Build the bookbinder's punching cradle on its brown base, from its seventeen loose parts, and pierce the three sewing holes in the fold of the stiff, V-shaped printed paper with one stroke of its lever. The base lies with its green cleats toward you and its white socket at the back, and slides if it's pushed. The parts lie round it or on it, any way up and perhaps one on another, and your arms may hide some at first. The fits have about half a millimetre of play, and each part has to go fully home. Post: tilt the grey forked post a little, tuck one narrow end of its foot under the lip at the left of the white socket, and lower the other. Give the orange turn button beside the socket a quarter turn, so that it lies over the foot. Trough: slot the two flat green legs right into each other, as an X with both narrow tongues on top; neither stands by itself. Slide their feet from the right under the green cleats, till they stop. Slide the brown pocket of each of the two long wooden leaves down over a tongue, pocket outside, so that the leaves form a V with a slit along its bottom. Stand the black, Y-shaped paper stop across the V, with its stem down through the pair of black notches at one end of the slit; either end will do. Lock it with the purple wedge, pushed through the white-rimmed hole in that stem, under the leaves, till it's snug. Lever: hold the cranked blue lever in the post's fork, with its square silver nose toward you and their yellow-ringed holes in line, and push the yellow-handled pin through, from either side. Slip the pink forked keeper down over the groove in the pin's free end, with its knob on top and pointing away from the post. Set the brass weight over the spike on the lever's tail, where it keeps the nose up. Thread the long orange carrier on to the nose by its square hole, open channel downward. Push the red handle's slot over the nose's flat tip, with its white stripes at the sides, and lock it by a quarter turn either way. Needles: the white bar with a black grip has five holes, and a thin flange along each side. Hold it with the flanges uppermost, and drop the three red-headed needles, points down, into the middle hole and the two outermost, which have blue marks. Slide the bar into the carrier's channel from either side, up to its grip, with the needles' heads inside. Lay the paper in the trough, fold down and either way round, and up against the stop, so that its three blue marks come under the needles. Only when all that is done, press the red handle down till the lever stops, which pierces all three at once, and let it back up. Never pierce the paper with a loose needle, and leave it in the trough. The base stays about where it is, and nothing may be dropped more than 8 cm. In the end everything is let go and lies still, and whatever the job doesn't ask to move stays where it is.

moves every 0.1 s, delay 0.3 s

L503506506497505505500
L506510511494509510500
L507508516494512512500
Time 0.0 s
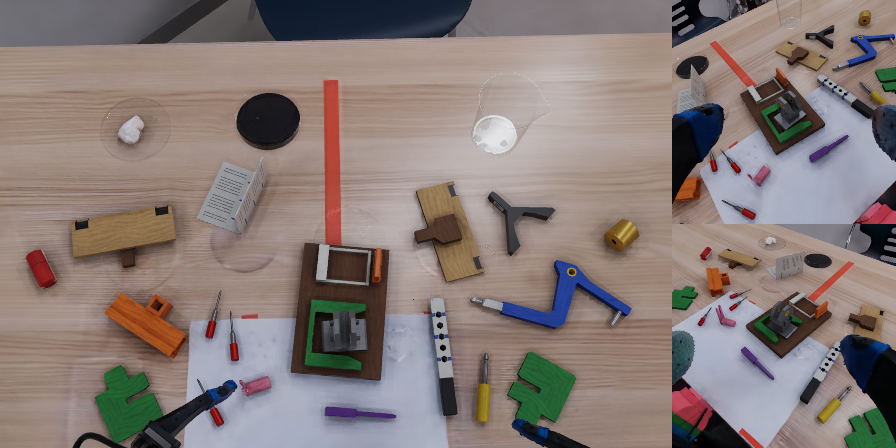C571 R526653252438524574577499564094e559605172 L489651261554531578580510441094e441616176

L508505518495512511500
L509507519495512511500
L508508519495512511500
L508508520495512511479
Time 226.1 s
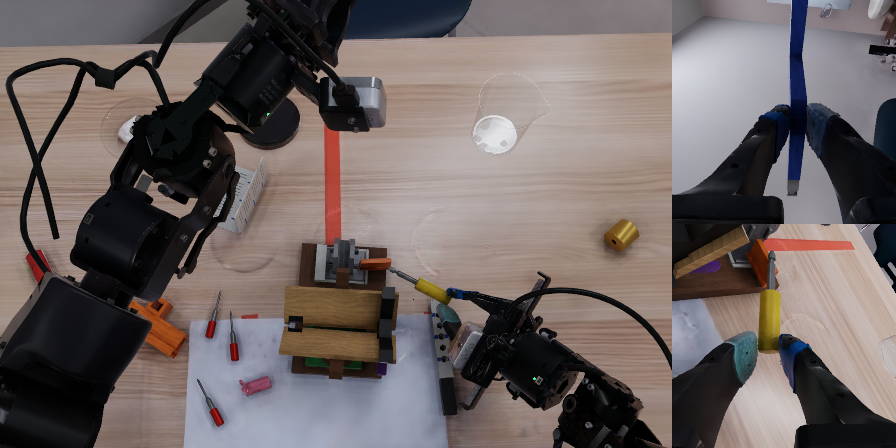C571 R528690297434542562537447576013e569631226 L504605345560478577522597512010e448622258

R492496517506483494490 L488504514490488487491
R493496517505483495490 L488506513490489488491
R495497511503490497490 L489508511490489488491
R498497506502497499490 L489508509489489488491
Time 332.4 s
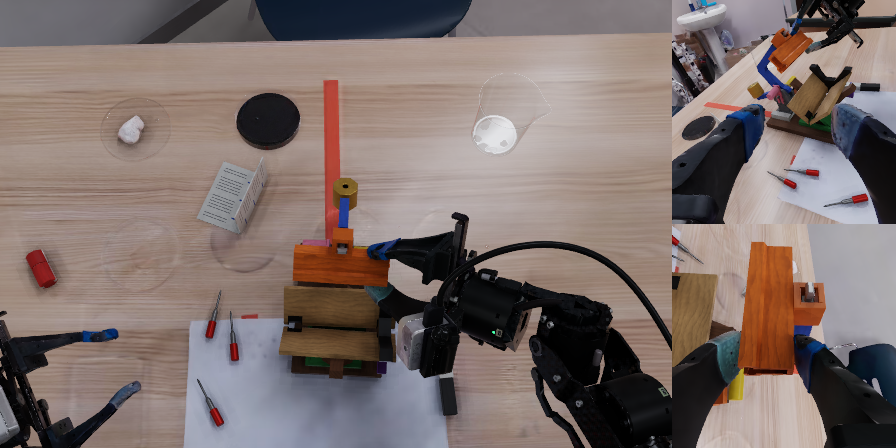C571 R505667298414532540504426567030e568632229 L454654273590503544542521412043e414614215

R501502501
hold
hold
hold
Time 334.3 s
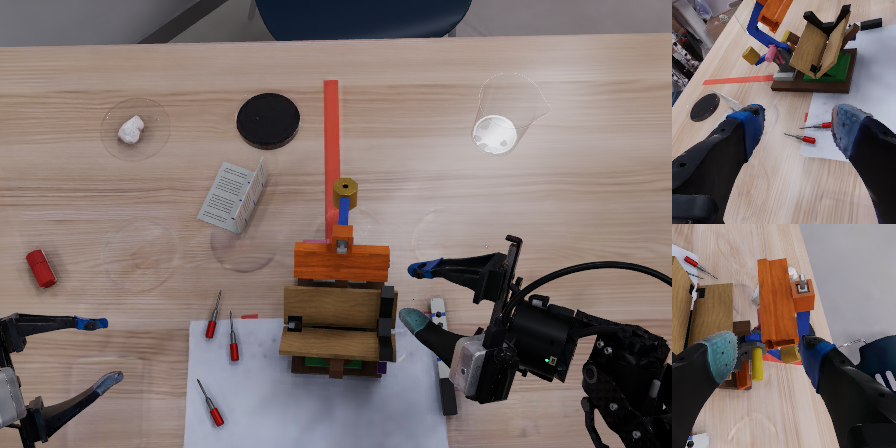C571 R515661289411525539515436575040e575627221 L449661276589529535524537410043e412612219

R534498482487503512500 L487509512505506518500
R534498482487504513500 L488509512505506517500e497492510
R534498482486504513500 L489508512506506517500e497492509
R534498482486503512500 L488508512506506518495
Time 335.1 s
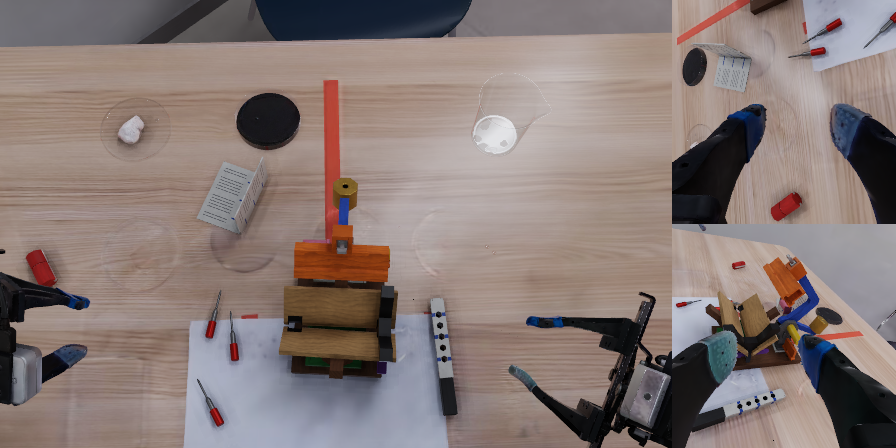C571 R541657276409504541539477589040e583618215 L438670283570567527486550414040e411608225

L493509511505506516500
L493509511505506516500
Re504494504 L492510510505507517500
Re505494505 L492510510505507517500
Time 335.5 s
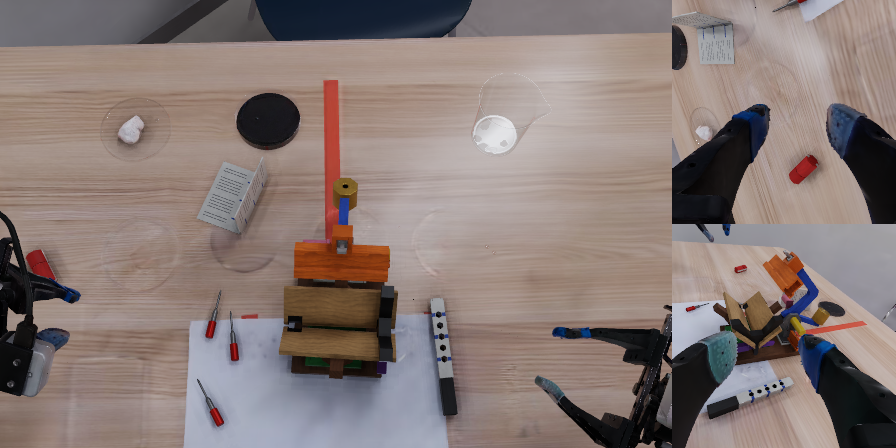C571 R545657274409504542540483590040e585616216 L432675287553581526466548419036e411608227

L492510510504506517500
L493510510504506517500
L494510511504507516500
L494510510504507516500
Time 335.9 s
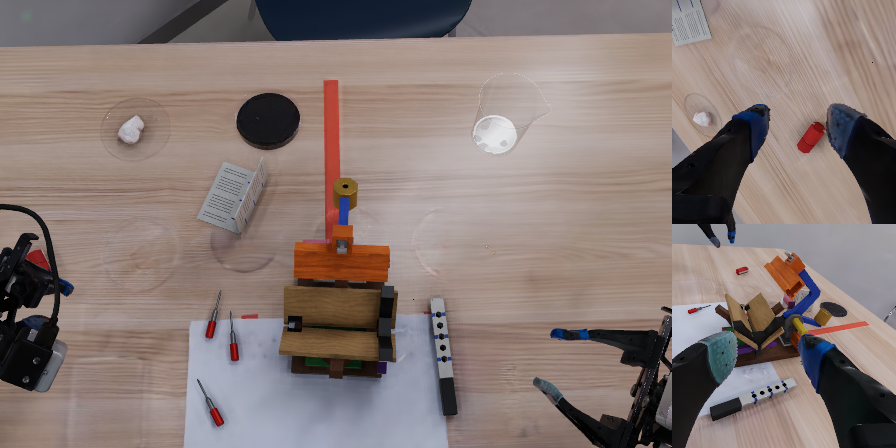C571 R544657274409504541540484590040e586615217 L426679290533590528448542425036e411608229

L493510511505506517500
L493511510505506517500
Re504494504 L494511510504507516500
Re504494505 L493511509504507516500
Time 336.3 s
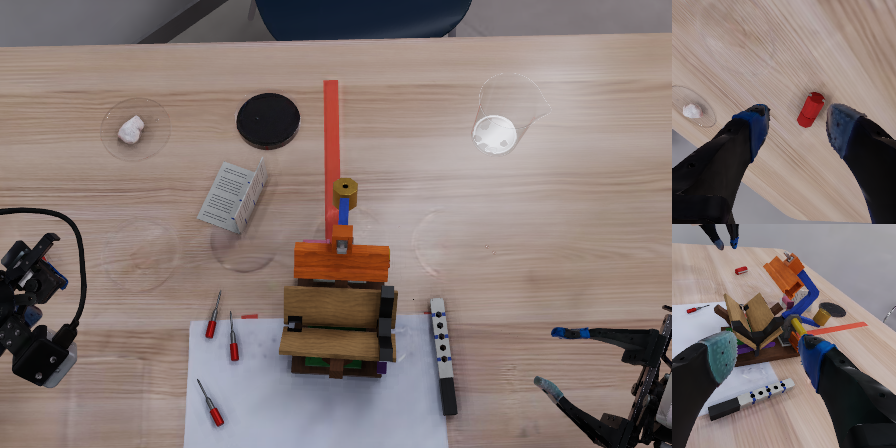C571 R545657274409504542540484590040e586614217 L420683294509595531432529433036e413610232

L491511510504506517500
L491512509504505517500e506502513
L494511509504505515500e506501514
L496505508502504511500
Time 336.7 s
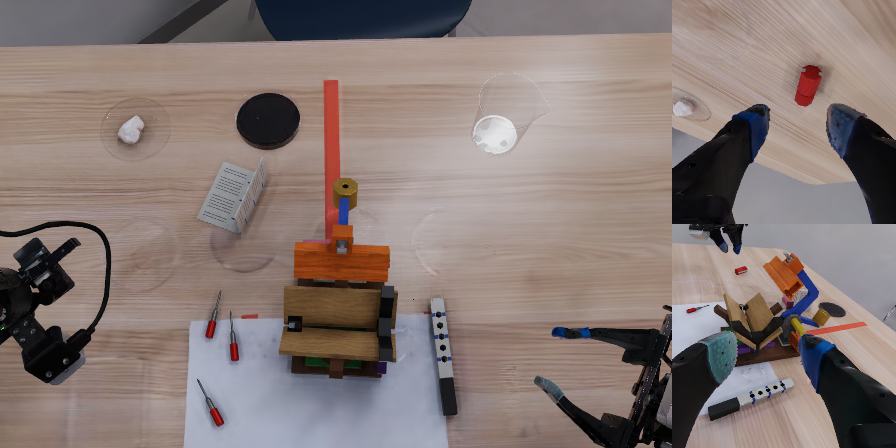C571 R545657274409504542540484590040e587613218 L415687298489592536420514441036e415612234

L497503509502503506500
L499505507502502503500
L499507505501502503500
L500507504501502503500
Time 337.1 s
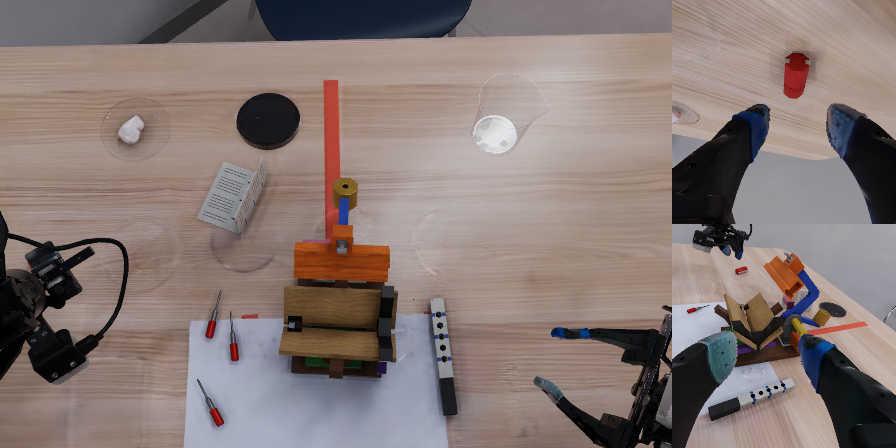C571 R544657274409504541540484590040e587613218 L413690300477589540417503445036e417613237

L500507504501501503500
L500507505501501502500
Re503496504 L501506503
Re503496504 L502503502
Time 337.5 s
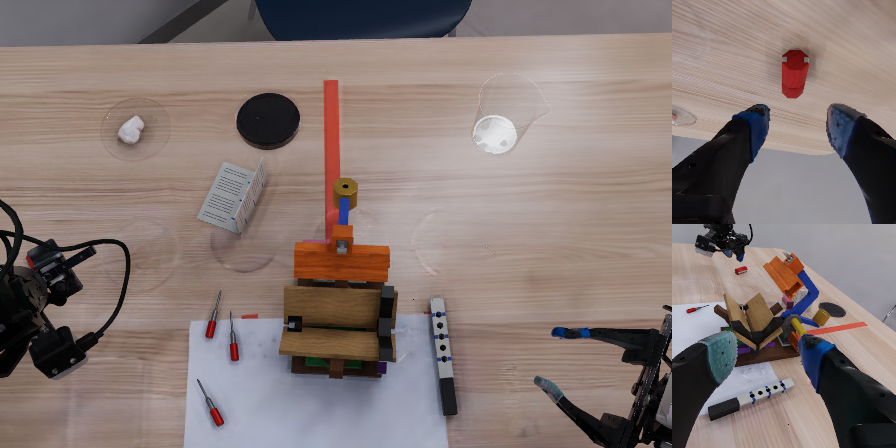C571 R545657274409504542540484590040e587613219 L411692302474587541416500446036e418614239

L502501501
L502500501
hold
hold
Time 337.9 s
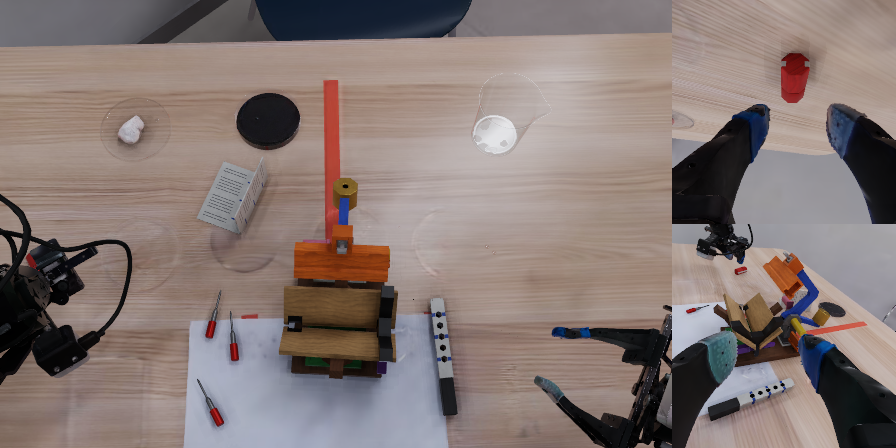C571 R545657274409504542541484590040e587612219 L411694303473587542416500446036e420615240

hold
hold
hold
hold
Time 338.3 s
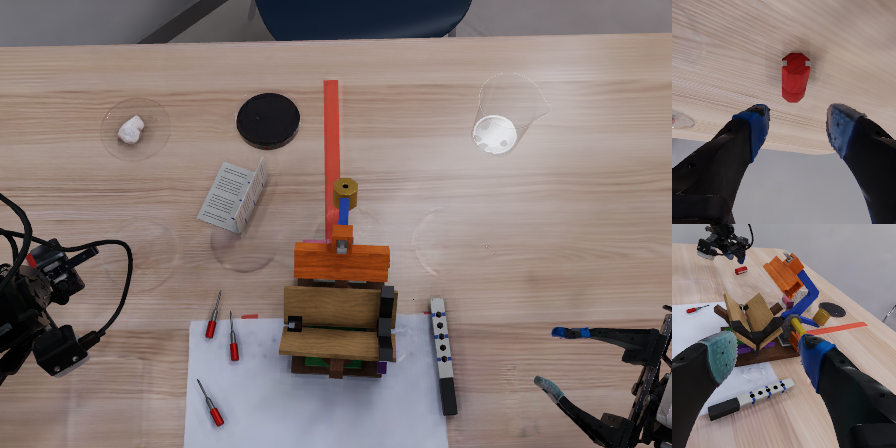C571 R544657274409504541540484590040e587612219 L411694303473587542416500446036e420615240

L498507504
L496513507
L495515507
L498509504
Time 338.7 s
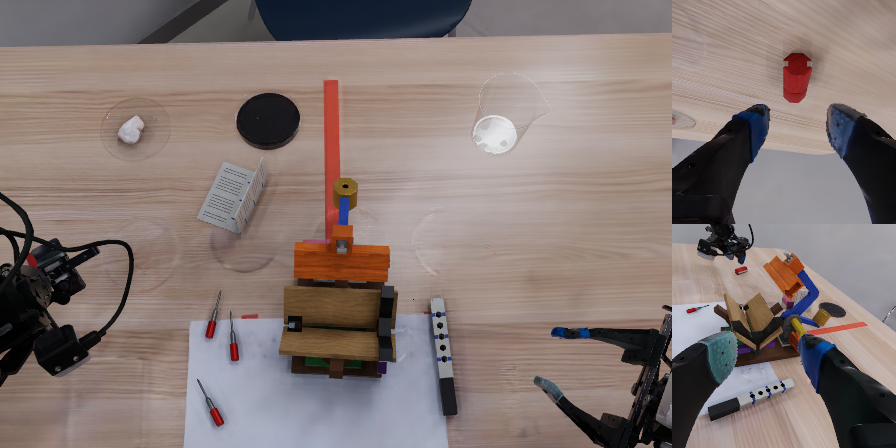C571 R544657274409504542540484590040e587612220 L411694303473587542415500447036e420616240

L499507504
L499507504
L498508503
L500507503
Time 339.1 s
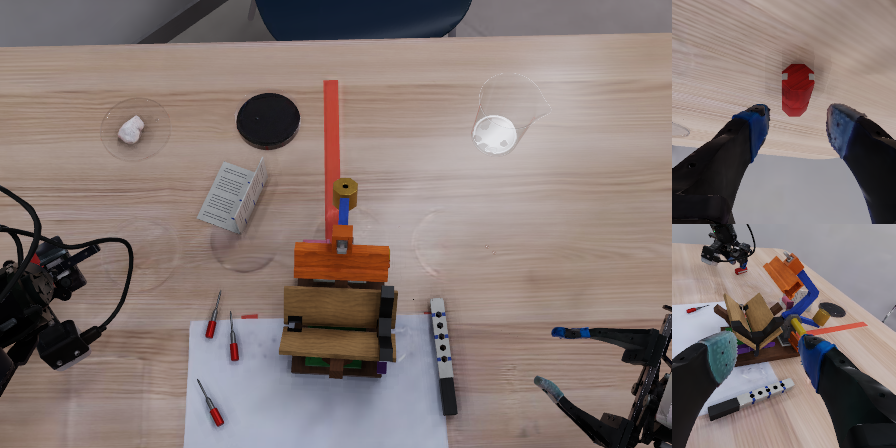C571 R545657274409504542540484590040e587612220 L409699305473586543415500447036e424618243

L499505502
L500505502
L499506503
L499505502
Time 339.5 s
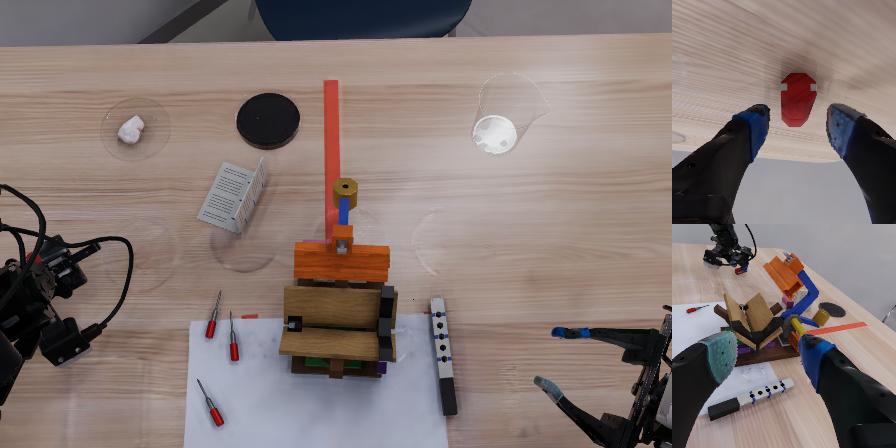C571 R545657274409504542540484590040e587612220 L409701306473586543415500447036e427620245

L500502501
hold
L500500500500500500473
L500500500500500500473
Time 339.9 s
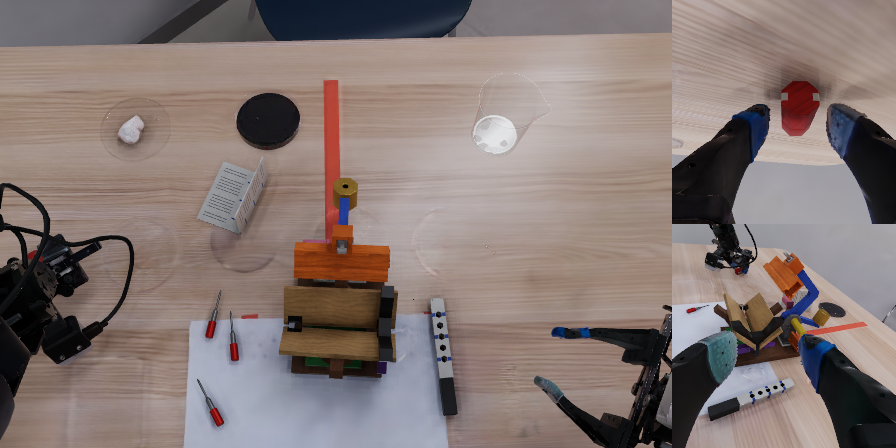C571 R545657274409504542540484590040e587612220 L408703307473586543415500447036e430621247

L500500500500500500485
L500500500500500499490
L500500500500500500491
L499500500500500500490
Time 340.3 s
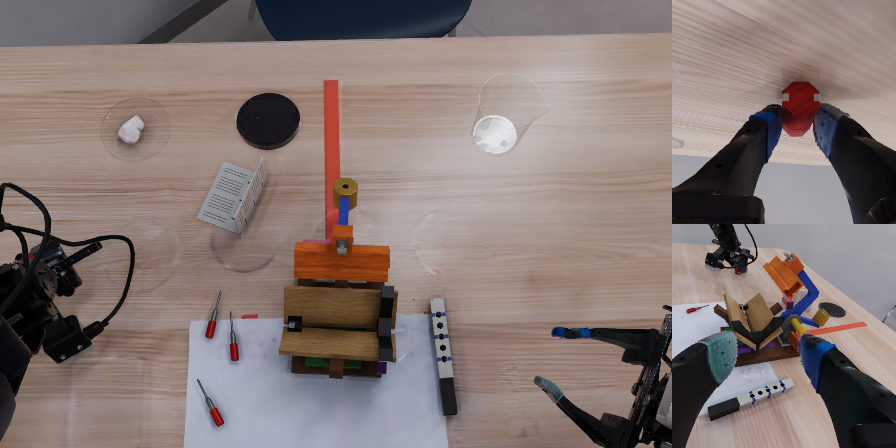C571 R545657274409504542540484590040e587612220 L408703307473586543415500447020e430621247

hold
hold
hold
hold
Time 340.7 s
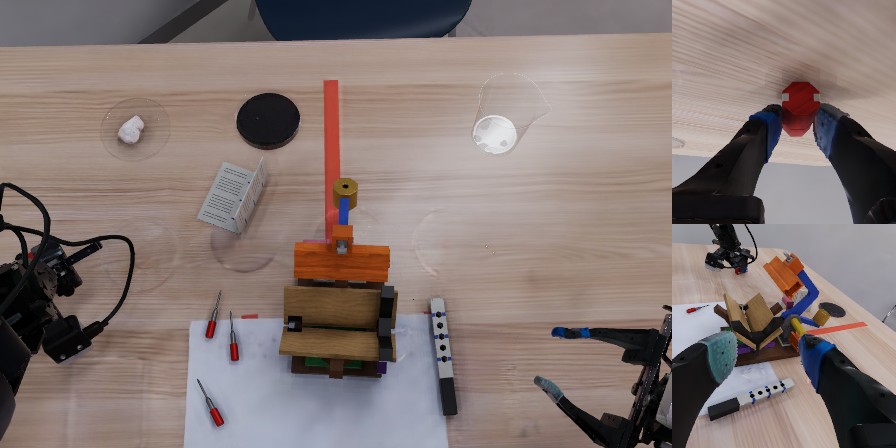C571 R545657274409504542540484590040e587612220 L408703307473586543415500447020e430621247

L501488499
L501476498500499499490
L506470498500500491490
L508469498499500485490
L511471500499500483490
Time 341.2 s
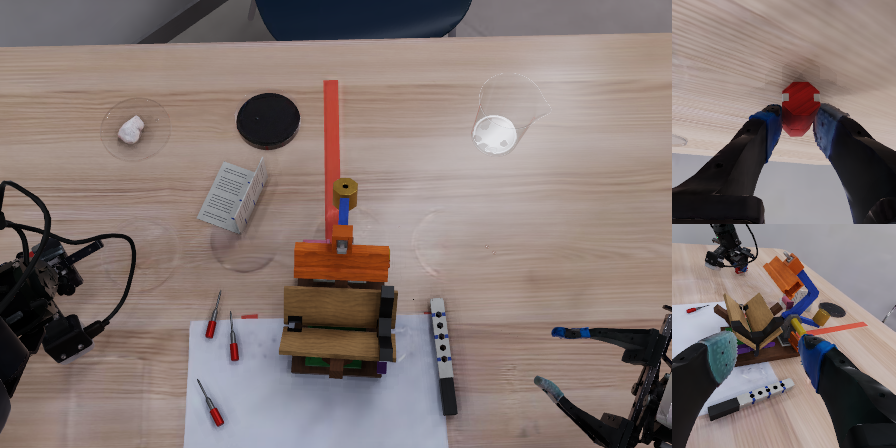C571 R545657274409504542540484590040e587612220 L410701307473587542415500447020e428620246

L513474500499500483490
L514477499498500482490
L515477499498500481490
L514478499499499482490
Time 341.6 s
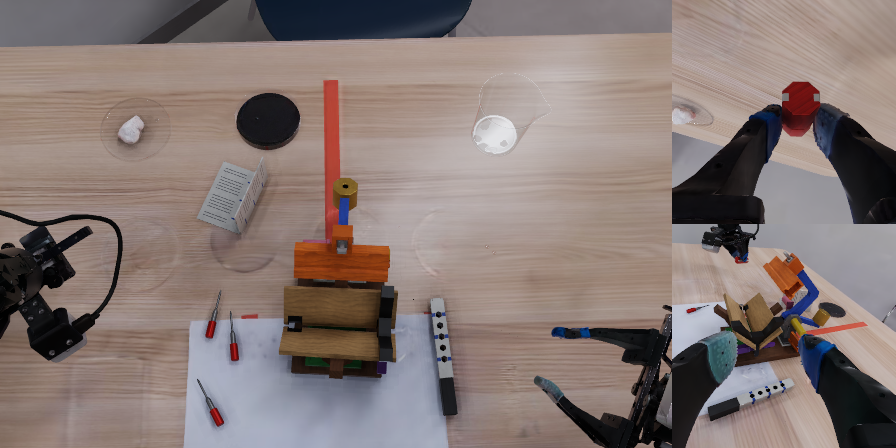C571 R545657274409504542540484590039e587612220 L416691305495592539417518447020e419613241

L514479499499499482490
L514483497498499482490
L513484498498498482490
L513486497498498482490
